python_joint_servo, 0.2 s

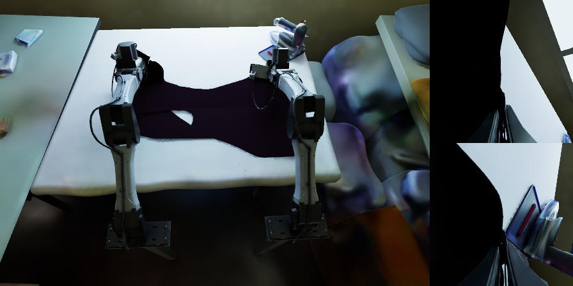R joints 1 148 123 -15 2 -84, 676 -267 65, 76 -3 -64, 64 -9 76, 8. L joints 3 154 136 -9 6 -57, 724 292 119, 89 -5 -45, 36 -53 77, 8. Camera -148 29 908, 48 -3 -88, -5 -100 1
right.servo_j([0.012, 2.579, 2.145, -0.269, 0.037, -1.472])
right.gripper.move(0.008)
left.servo_j([0.057, 2.685, 2.378, -0.163, 0.105, -0.988])
left.gripper.move(0.008)

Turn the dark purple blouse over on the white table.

right.servo_j([0.010, 2.577, 2.150, -0.272, 0.022, -1.471])
right.gripper.move(0.000)
left.gripper.move(0.000)
